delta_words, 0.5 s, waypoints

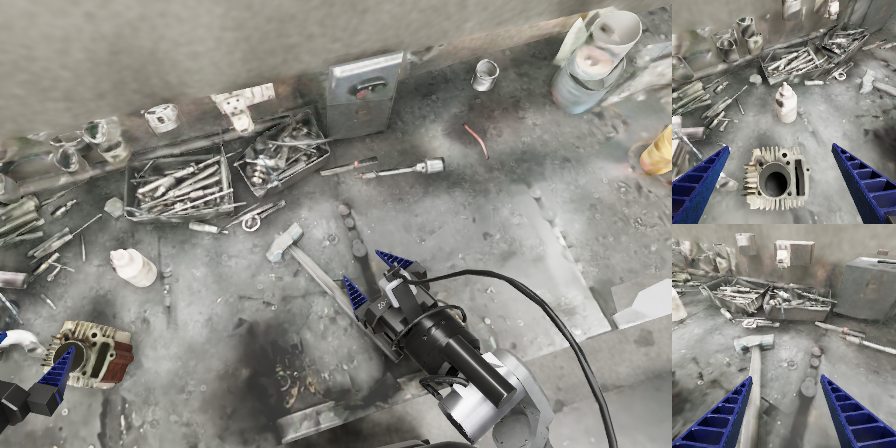R 47 766 204, -58 35 73, 78 -2 63, 71. L -428 665 63, 16 57 81, 98 -1 -19, 103. Camera 885, 0 94 35, 100 0 0

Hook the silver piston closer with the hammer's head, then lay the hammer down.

R left 32 down 33 near 54 tipnear 2 ccw 5 close 8
